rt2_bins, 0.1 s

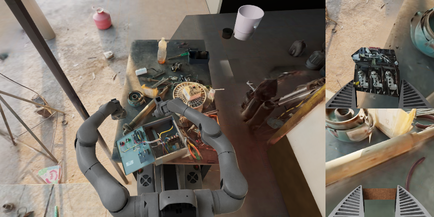R 707 57 47, 46 20 -87, 40 -91 0, 65. L 692 343 51, 39 12 -91, 31 -95 1, 87. Camera -112 46 1323, 56 -2 -83, -6 -100 -2

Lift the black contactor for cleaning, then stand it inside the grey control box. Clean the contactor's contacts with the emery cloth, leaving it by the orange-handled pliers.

0 128 128 128 128 128 128 118 128 128 128 128 128 128 156
